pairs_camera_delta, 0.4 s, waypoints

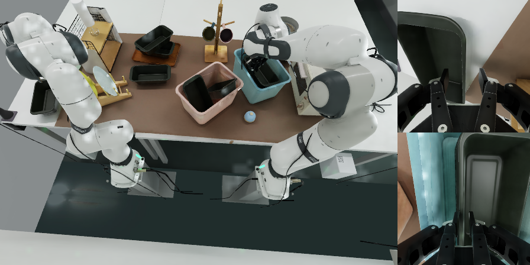R 314 -351 1035, 9 41 91, 92 -38 8, 20. L -848 -298 1078, -20 73 65, 93 -6 36, 49. Camera 951, 1 -42 -91

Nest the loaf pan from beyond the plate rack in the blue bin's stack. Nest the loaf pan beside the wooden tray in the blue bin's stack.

R: position x=-3 y=-14 z=-11 rotation rx=+1.8 ry=+1.1 rz=+0.4 grip=+10 | L: position x=+0 y=+0 z=+0 rotation rx=+0.3 ry=+0.1 rz=+0.0
